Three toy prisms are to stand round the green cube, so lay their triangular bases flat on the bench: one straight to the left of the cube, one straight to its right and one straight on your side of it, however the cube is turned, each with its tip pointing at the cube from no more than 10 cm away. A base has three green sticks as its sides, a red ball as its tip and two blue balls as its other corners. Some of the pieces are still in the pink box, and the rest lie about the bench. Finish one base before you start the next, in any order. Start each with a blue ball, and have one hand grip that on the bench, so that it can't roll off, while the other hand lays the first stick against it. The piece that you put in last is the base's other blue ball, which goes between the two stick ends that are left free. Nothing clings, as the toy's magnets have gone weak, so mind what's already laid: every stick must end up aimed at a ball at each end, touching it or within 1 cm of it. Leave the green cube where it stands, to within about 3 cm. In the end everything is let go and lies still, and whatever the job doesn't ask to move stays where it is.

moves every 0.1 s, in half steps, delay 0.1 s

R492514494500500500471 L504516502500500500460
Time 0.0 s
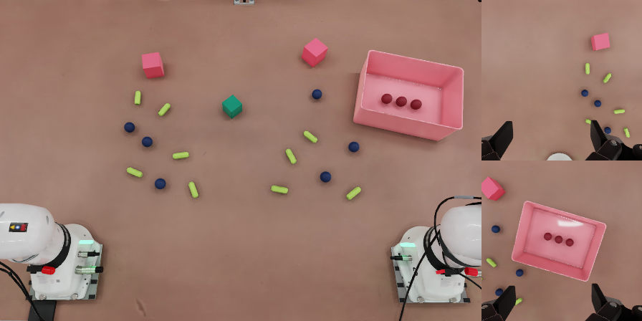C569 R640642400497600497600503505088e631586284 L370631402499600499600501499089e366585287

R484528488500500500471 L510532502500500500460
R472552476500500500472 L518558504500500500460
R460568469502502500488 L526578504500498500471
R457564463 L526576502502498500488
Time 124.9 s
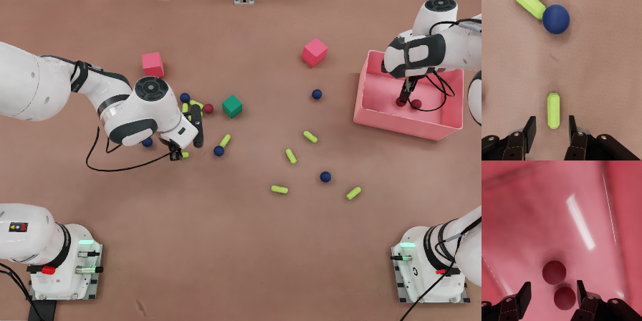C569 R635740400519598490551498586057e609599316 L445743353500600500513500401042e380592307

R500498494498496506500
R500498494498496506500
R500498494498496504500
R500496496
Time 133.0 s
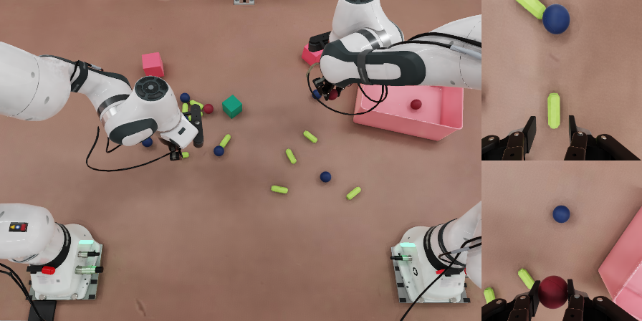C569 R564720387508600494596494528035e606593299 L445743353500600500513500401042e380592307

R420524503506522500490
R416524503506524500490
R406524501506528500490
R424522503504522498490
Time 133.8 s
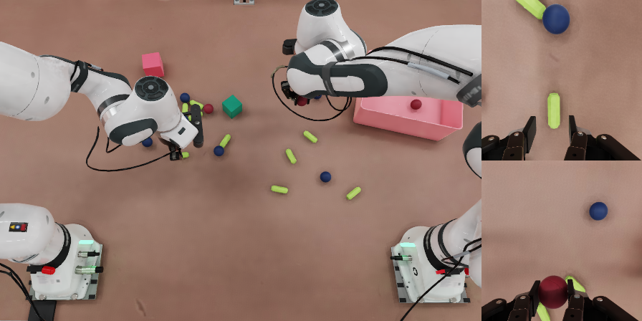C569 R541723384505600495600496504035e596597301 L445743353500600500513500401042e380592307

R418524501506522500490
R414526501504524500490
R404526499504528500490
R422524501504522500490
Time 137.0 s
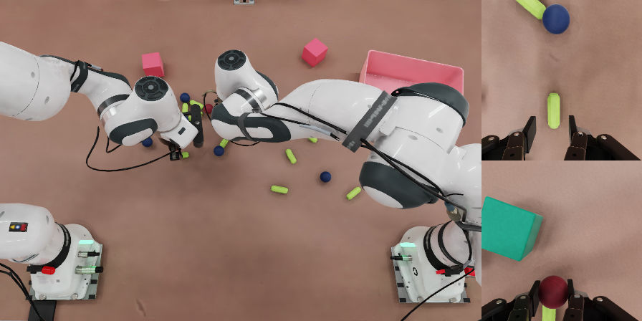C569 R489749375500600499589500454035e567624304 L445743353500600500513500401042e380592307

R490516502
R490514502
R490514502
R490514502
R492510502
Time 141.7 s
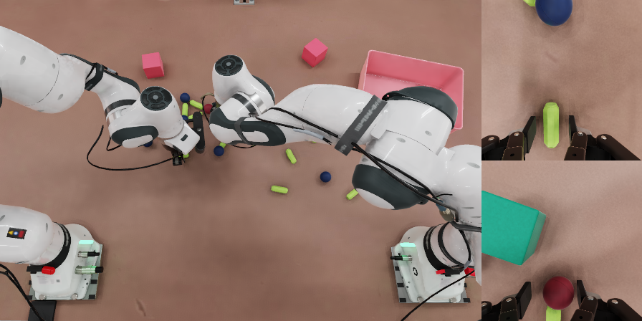C569 R488753376500600500588500453057e565628305 L445754353500600499513499401042e382598318

R500500496 L498496502
R500498494 L498496500
R500498496 L498496500
L498496500
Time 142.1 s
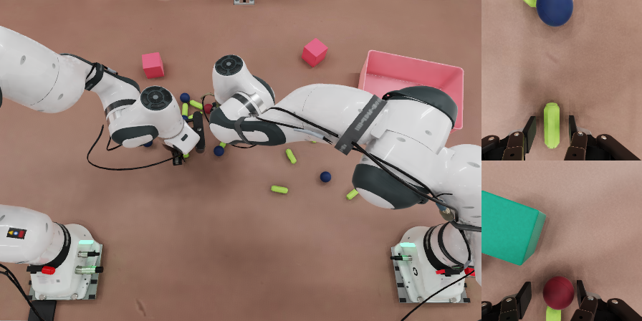C569 R488753376500600500588500453057e565628305 L445754353500600499513499401042e382598318

R502480498 L498496500500500500460
R502464498 L498496500500500500460
R518438498500492500500 L498496500500500500460
R534416495500484500500 L498496500500500500476
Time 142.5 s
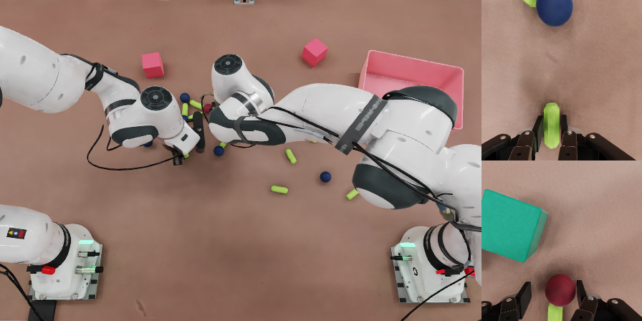C569 R487752376500600500588500453057e565627305 L445754353500600499513499401021e382598318

R542422495500484498500 L498496500500500500483
R572434491500470498500 L498496500500500500483
R596450487502458496500 L498496500500500500483
R614468484502448496484 L498478500
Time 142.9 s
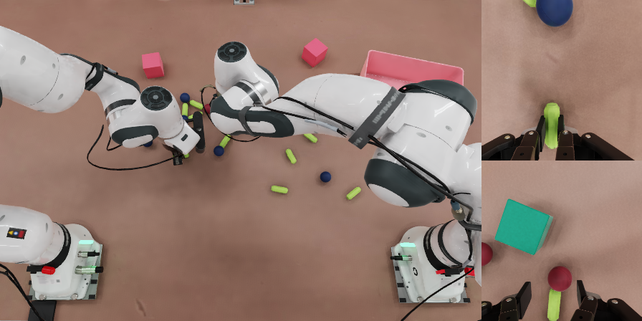C569 R489742376498600499592501460057e569621304 L445754353500600499513499401017e382597318

R620478482504444496484 L498462500
R614484480504444498485 L510438502500502502490
R608486476504444500500 L518420502
R586486477504454500500 L518426502500504504490
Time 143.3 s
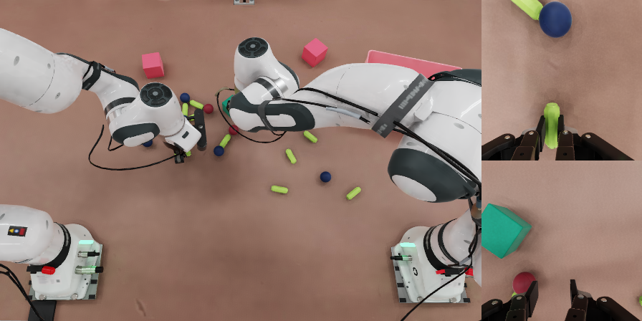C569 R503740376500600498599500483041e576613303 L448750353502600499513499401017e381596316

R580486479504458500500 L538436503502506504490
R574486481504460500500 L554448503500508504490
R576488483504458500500 L572458503498508502490
R562488485504468500500 L560472501496504502490
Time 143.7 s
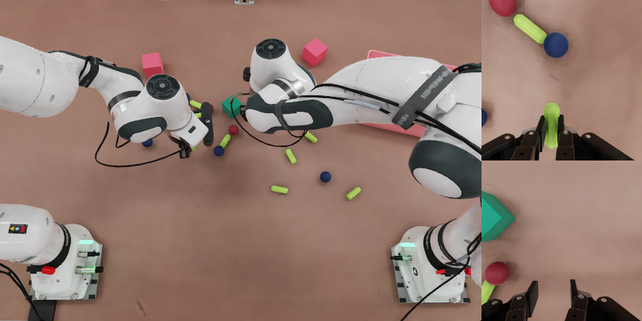C569 R513740374500600498600500502041e581608303 L454740354501600502510502401017e381593309

R562488487504468500500 L570480499494504502490
R564486485504466500500 L580490495492504502490
R570488485504460500500 L596494497490504500490
R560488487504468500500 L580504497490502500490
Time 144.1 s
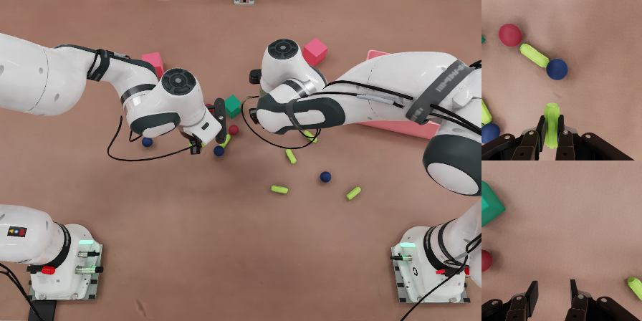C569 R520740373500600498599500516041e585604303 L463735355500600504506504400017e383593309

R564486487504468500500 L582514501490502500490
R566486485504464500500 L584522505492502502490
R572488485504460502500 L596524509492504502490
R586486483504454502500 L602540508494506502490
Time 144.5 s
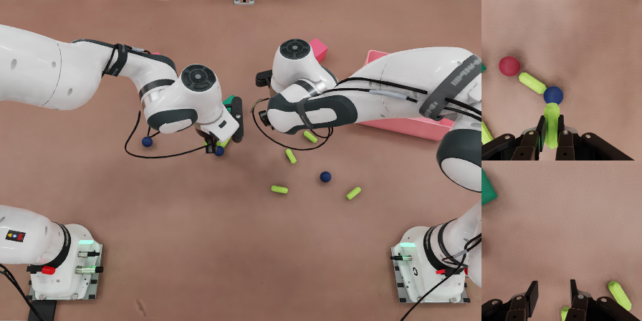C569 R527739373500600498596500530041e590602303 L475733354501600502504502400017e387596313

R598486482504448502500 L602556510494506502490
R580484483506458500500 L572558511494504504490
R584486481506456500500 L550572509492502504490
R584486479506452500500 L532576510494500504490
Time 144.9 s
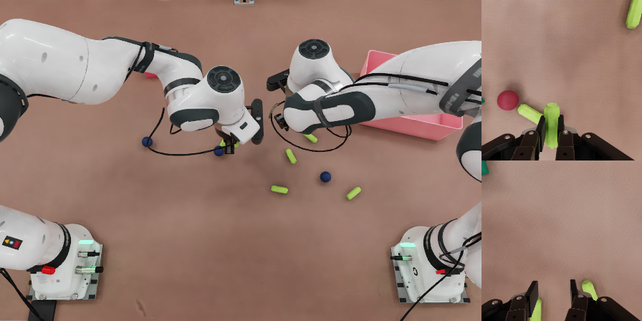C569 R537739373500600498588501548041e595598302 L488736354502600501500501400017e394603320

R568490479504460502500 L518564512
R570494481504462502500 L512560508
R564498483504464502500 L510554506
R558500483504466500500 L508548506
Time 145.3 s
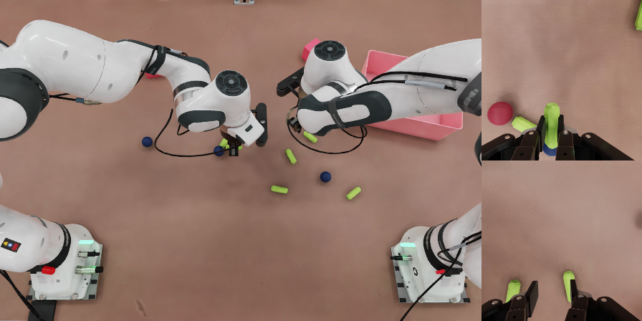C569 R546739371500600498578501562041e600596301 L489743355500600500500500400017e397608325

R548508485504472500500 L506544506
R536512485504478500500 L506542506
R528514488504482500500 L506540504
R524512490504486500500 L506536504
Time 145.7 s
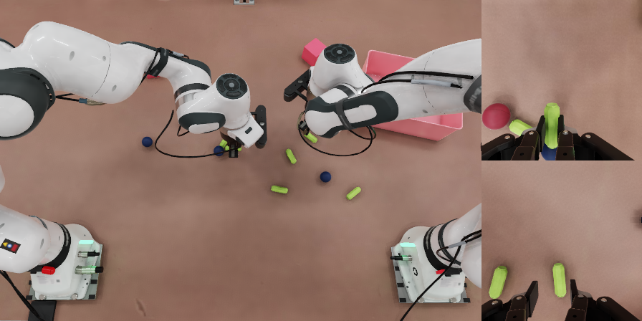C569 R551741370500600498572501570041e601595302 L489746355500600500500500400017e398609326

R520508492504488500500 L504538502
R516504494504490500500 L502538502
R514502496504490500500 L500538502
R512502496504492500500 L500538502
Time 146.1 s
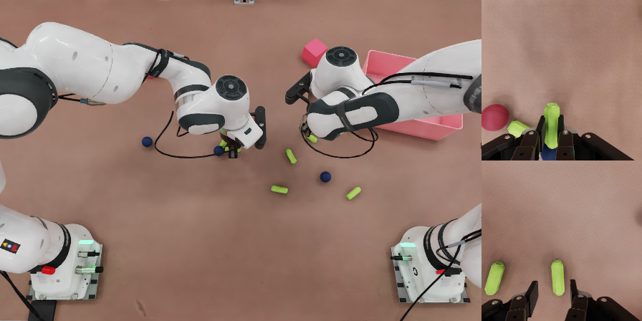C569 R552742370500600498570501571041e602595302 L489748355500600500500500400017e398610327

R512502496504492500500 L500538500
R512502496504492500500 L500536500
R512500496504494500500 L500532498
R510498496 L502530498
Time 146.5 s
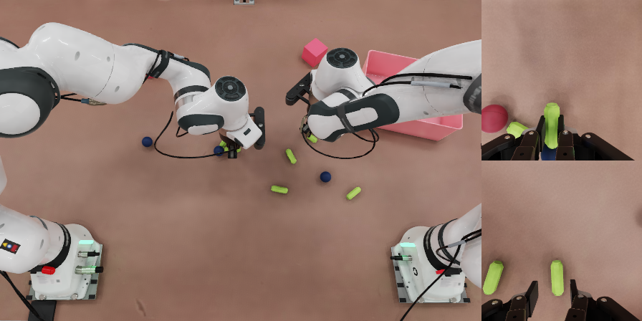C569 R553743370500600499569501573041e602595302 L488749356500600500500500400017e399611328

R506494496 L502526498
R502492496 L502526498
R500490498 L502526498
R500492498 L502524498
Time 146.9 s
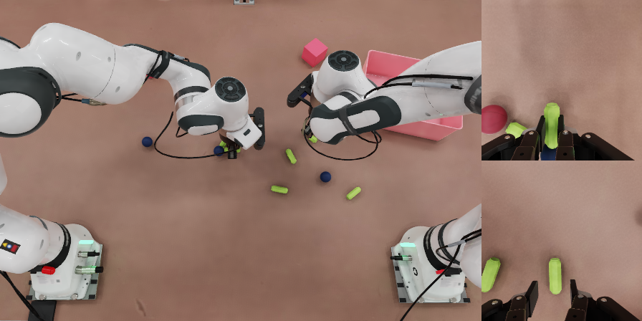C569 R554743369500600500568500574041e602595302 L488750356500600500500500400017e399611328

R500496498 L502518498
L504508502
L504500504
L504494506
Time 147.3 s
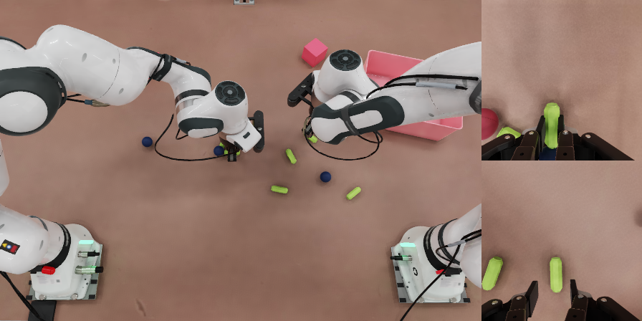C569 R554742369500600500568500574041e603594301 L488754355500600499501499400017e400613329

L502494504
L500496502
hold
hold
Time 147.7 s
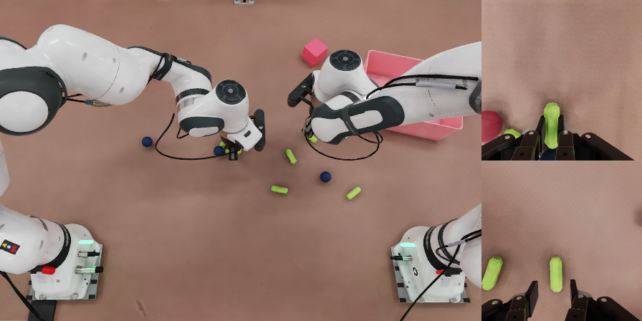C569 R554742369500600500568500574041e603594301 L489753356500600499501499400017e400613329

L496498498
L496498498
L496498498
L496498498
L496498498
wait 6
L500498498500506500490
L500498496500514500490
L500498496500514500490
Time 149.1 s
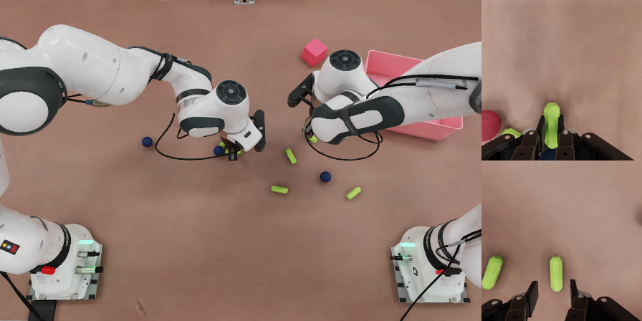C569 R554742369500600500568500574041e603594301 L489753355500600499500499400017e400613329

L500498498500510500490
L498502500500506500490
L498506502
L498510500
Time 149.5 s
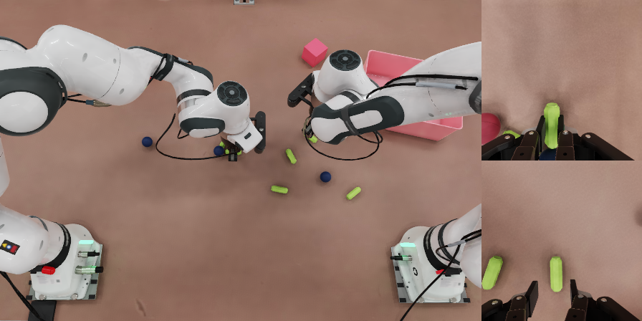C569 R554742369500600500568500574041e603594301 L489753355500600500497500400017e400613329

L498514500
R500514502 L498514500
R500528502 L498514500
R500538502 L498514500
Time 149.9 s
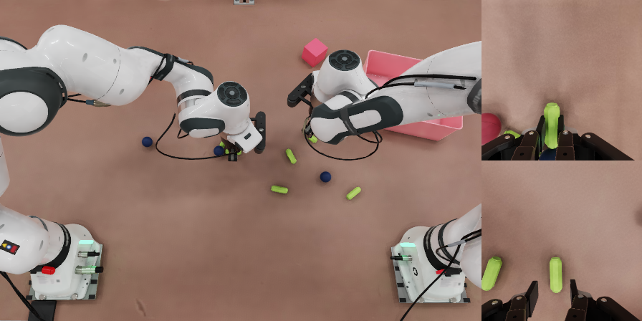C569 R554743369500600500568500574041e602595301 L489753355499600500496500400017e400613329

R498544504 L498512500
R496542506 L500512498498504498518
R494536506 L502510498498504498518
R492528506 L504506500498502498518
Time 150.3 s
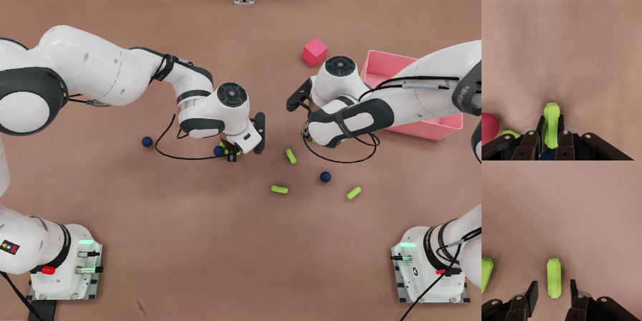C569 R555749369502600499567499574041e599597304 L488754355499600500495500400021e400613329

R492522504 L506502500500500498510
R492516504 L506500502
R494512504502502506500 L506498502
R494506504502502506500 L504480502
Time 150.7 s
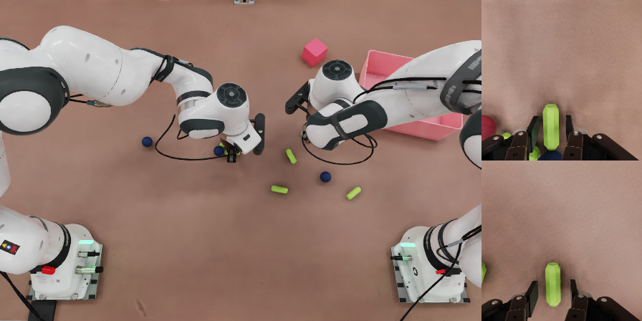C569 R555752369503600499567499574041e597599306 L488755355499600499495499400035e401614330

R494504502500502506500 L502462502
R494500502500502506500 L492434502500492500500
R494500502 L480408502500484500500
R494500502 L470408500498480502500
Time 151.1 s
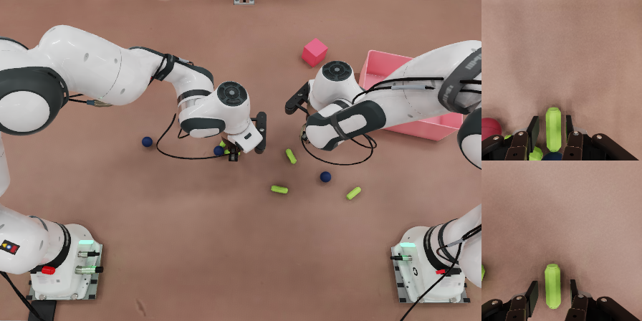C569 R554753369502600499568499574041e597599307 L490752356501600500495500400035e400613329

R496500502 L446418499498468504500
R496500502 L428434493498456506500
R500500502502498504460 L416456489498446506525
R502502500502498502460 L412468487498440506525
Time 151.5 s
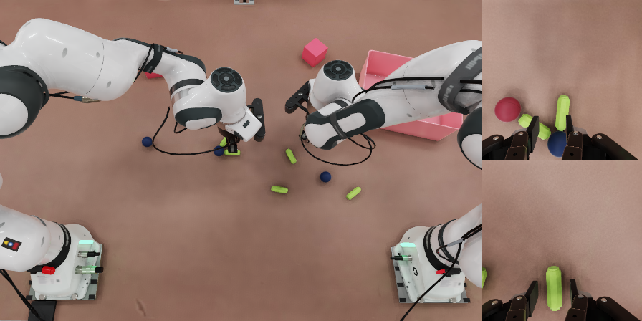C569 R554753369500600499568500573041e597599307 L487743358502600500509500400035e396607325

R502502498500498500460 L414476487498438504525
R504502496500498500475 L418478491498436502511
R504500494500498500482 L418480493500436500500
R504500494500500500482 L418478495500436500500
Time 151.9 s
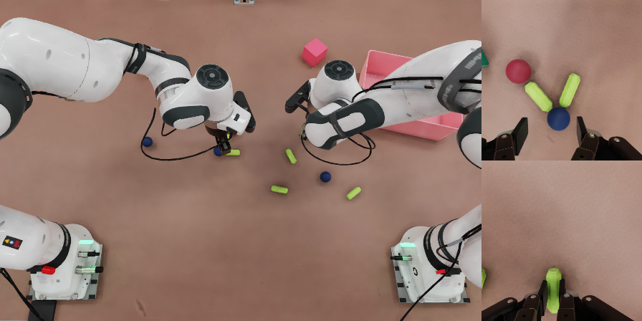C569 R553753370500600500568500574017e597599307 L478742358500600499536499407060e392603321

R502482494500500500482 L418478495500436502500
R502464494 L418478495500438502500
R482442492500504500490 L424478495500440502500
R462420491500506500490 L428478495500444502500
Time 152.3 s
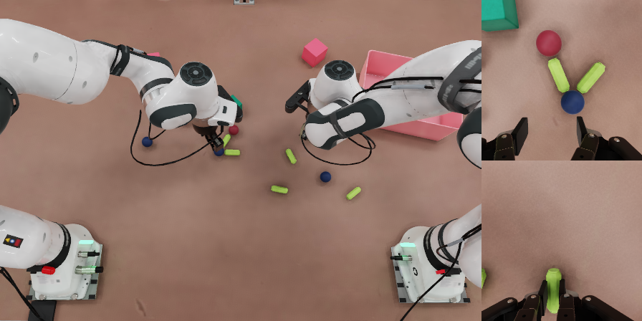C569 R553752370499600500568500574017e597599306 L469741359500600499561499421060e389599318

R456416487498508498490 L438480493500452500500
R436426485500512498490 L444480493502456500500
R424444485500514496490 L446480493502458500500
R414458487500516494490 L444480493500456502500
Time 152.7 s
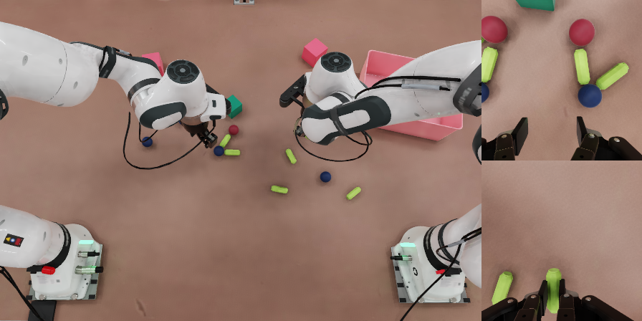C569 R546744369497600499570502571017e599597303 L462741360501600499577499436060e387597314

R430472493500514492490 L452480493500464502500
R428482497502514492490 L452480493500464500500
R424492501502516492490 L452482493500464500500
R412498501502516492490 L448482493500460500500
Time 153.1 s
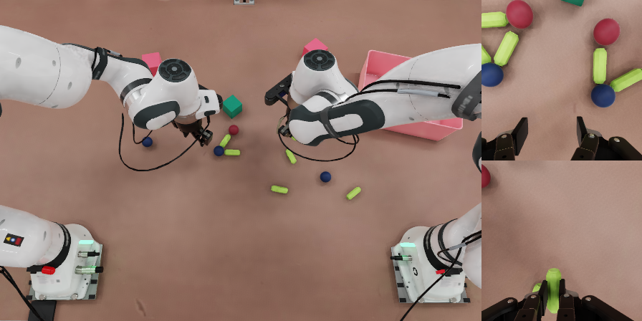C569 R534740366496600499574504567017e597597301 L458741361500600499585499448060e386595312

R426500503502514492490 L452482493502466502500
R422502505502514492490 L452482493502464502500
R420502505502516492490 L452482491502462500500
R410500505502518492490 L450482493500460500500
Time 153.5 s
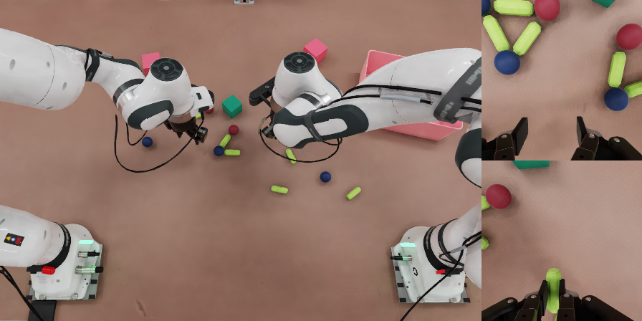C569 R523740365496600499578504562017e592600302 L453741361500600499592499461060e385594310

R426498505502514492490 L454482493500466500500
R422502505504514490490 L448482493500462500500
R418506505504516490490 L446482493502456500500
R424506505504514492490 L446482493502458500500
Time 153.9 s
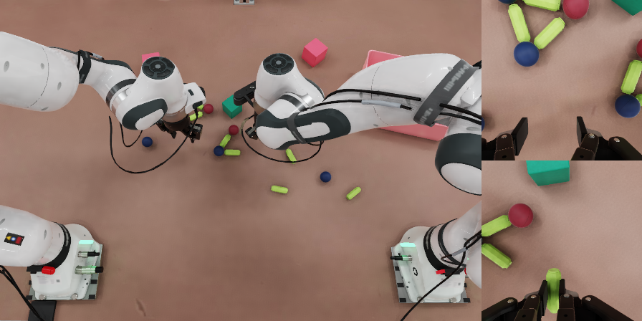C569 R511740364496600498582504557017e586604303 L449740362501600499597499475060e383593309

R424514507504514492490 L438482493502452502500
R430522507504512492490 L432480493500446502500
R446532511504510490490 L428480495500440502500
R458538513504508492490 L424480495502438500500
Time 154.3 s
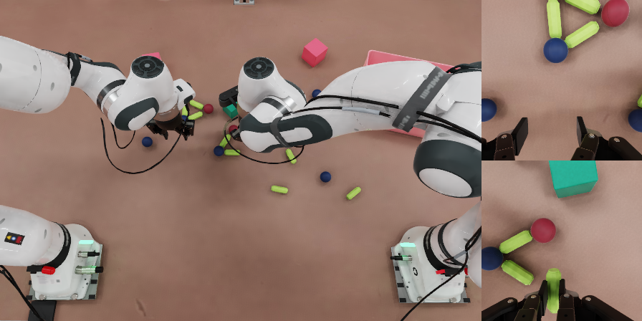C569 R500743363496600498585504552017e580609304 L443740363500600499600500496060e382592306

R472536514504506492490 L424480495502436500500
R480532516504506492490 L424480493502436500500
R482522516504504494490 L424480493502436500500
R482516516506504494490 L424480493502436500500
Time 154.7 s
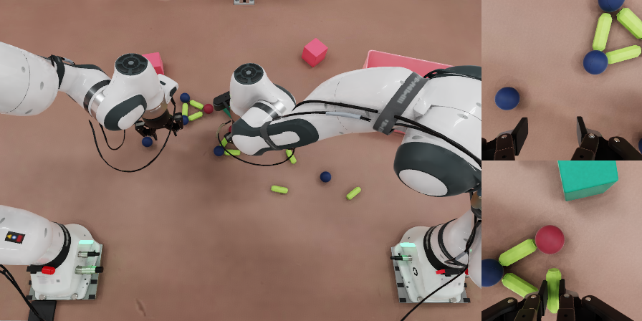C569 R497749363498600498586503551017e576614306 L434740364501600499597500524060e380590303

R484510514506504494490 L424482493502436500500
R486506512506504496490 L426484493500438500500
R488502512506504496490 L444486491500452500500
R488500510506504496490 L450490491500458500500
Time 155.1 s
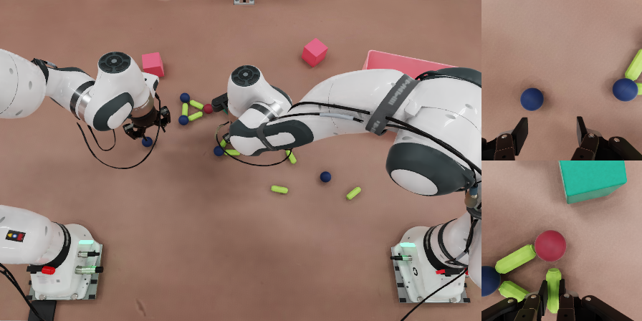C569 R496752364498600498586503551017e574616307 L425740365500600499587500550060e378589300

R488498510506504496490 L458494489502462500500
R488498510506504496490 L460496489502462500500
R490498510506504496490 L466494487502472500500
R490496510506504496490 L472496488500478500500
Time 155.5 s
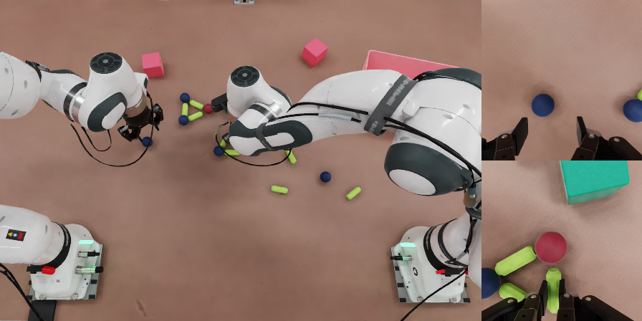C569 R496753364498600498586503551017e574617307 L421741366501600499578500563060e377589300

R490496510506504496490 L476498488500482500500
R492496510506504496490 L478502488500484500500
R494496508504502496490 L480508488500486500500
R496498504 L480512490500486500500
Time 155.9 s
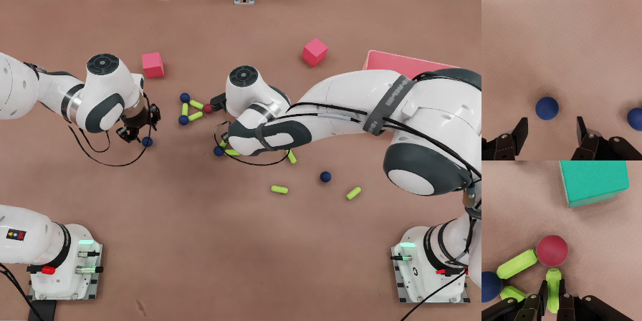C569 R495752365498600499587502550017e574618307 L419741366501600500575500567060e377589300

L482510490500488500500
R504498502 L486508492500490500500
R506498502 L488506492500492502500
R506498502 L488506492500492502500
